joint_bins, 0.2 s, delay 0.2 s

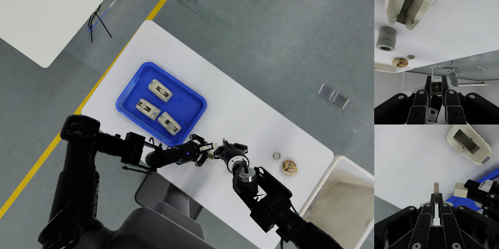R joints 84 -6 -26 84 124 -21 28, 351 -12 176, 25 25 -93, -71 71 0, 8. L joints -37 23 5 -95 122 5 28, 308 33 148, 58 -58 -57, 70 71 -1, 17. Camera 306 148 1003, 3 2 -100, 56 -83 0

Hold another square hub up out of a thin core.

125 127 123 125 117 133 127 4 128 128 128 128 128 128 128 32
